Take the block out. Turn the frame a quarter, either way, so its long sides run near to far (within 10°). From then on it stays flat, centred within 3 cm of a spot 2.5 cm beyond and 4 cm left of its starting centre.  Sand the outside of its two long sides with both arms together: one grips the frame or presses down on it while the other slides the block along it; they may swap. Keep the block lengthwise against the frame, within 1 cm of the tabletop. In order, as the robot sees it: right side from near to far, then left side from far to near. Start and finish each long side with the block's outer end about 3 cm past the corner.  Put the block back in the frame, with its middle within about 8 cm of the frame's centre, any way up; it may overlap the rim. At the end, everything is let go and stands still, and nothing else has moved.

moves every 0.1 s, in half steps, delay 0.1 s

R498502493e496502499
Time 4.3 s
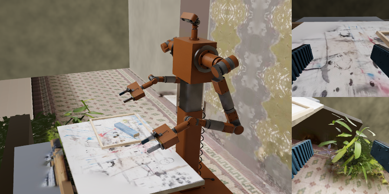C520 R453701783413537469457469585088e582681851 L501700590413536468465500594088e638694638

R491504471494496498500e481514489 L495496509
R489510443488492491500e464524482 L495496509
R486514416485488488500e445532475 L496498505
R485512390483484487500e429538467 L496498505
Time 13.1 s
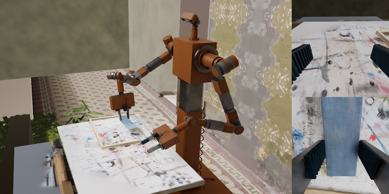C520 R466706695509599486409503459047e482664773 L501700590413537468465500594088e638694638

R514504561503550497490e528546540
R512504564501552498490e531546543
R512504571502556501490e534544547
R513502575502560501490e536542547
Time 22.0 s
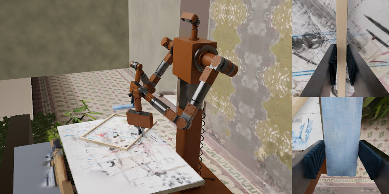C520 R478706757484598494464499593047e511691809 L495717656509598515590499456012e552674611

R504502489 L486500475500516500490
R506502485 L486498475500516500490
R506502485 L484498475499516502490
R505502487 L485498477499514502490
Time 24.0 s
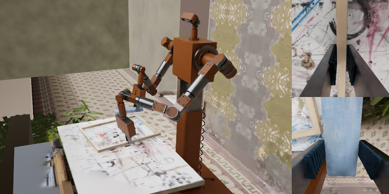C520 R483708744484599495465499594047e514691799 L477717633516598509550500413012e538654602

R504502489 L482498491500512500490
R503502491 L484498492500510500490
R503500491 L486498493500508500490
R503500492 L485498494500510500490
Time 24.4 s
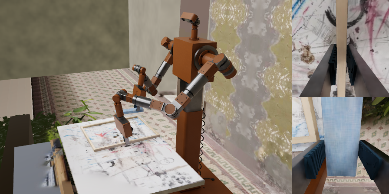C520 R484709742484599495465499594047e514691797 L474717631517598508543500410012e535651603

R503500492 L487500495500508500490
R503502492 L489500494500506500490e494498511
R502502494 L491500495500506500490e496500511
R501500496 L492500499500506500490
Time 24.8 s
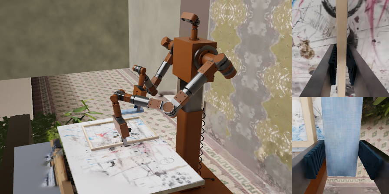C520 R485709741484599495465499594047e514691796 L471717630517598506537500407012e533649605

R501500496 L494498498
R502500494 L496500499
R503502492
R503502492 L500502500
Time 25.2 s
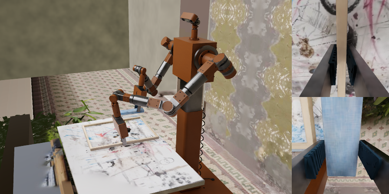C520 R485709740484599495465499594047e515691795 L470717630518598506535499406012e532648606

R503502492 L500504500
R503502491
R503500491 L500504500
R503500492 L500504500
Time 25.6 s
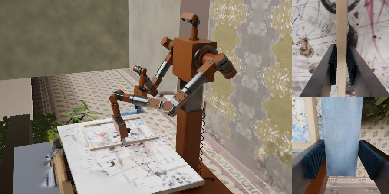C520 R486709738484599495465499594047e515691794 L470717630517598506535500406012e532648606

R503502492 L500504500
R502502494
hold
hold
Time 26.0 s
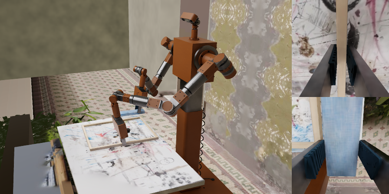C520 R486709736484599495465499594047e515691793 L469718630517598506535500406012e532648606

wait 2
R500508496499500497490
R496516492
R496516494498500495490
R494516493496500494490
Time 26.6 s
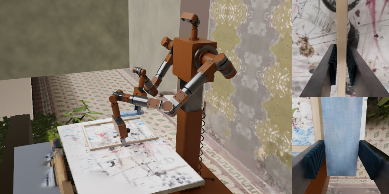C520 R485711735485599494465501594047e516691793 L469718630517598506535500406012e532648606

R499514487
R508512479
R508506484
R505502491
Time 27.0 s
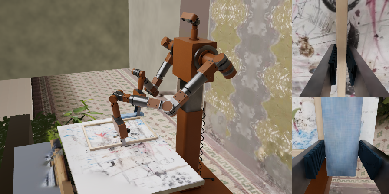C520 R485713732486599492465503594047e517691792 L469718630517598506535500406012e532648606

R490500492
R478496490
R484496492
R481496493
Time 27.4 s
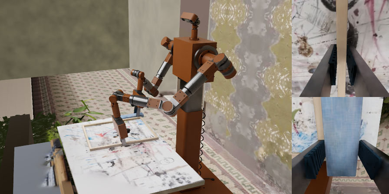C520 R484714731487599493466502594047e516691791 L469718629517598506534500406012e532648606

R476498491
R474500490
R474500488
R478498490
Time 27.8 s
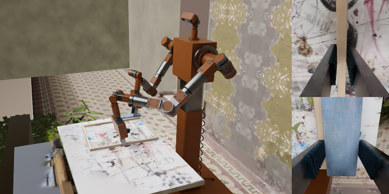C520 R479714729487599493465502594047e513690789 L469718629517598506534500406012e532648606

R477498492
R474500490
R472500490
R474498488
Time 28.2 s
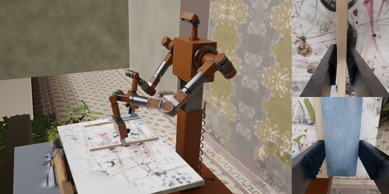C520 R474714727487599493465502594047e510688788 L469718629517598506535499406012e532648606

R480498490
R477498492
R474500490
R472500490
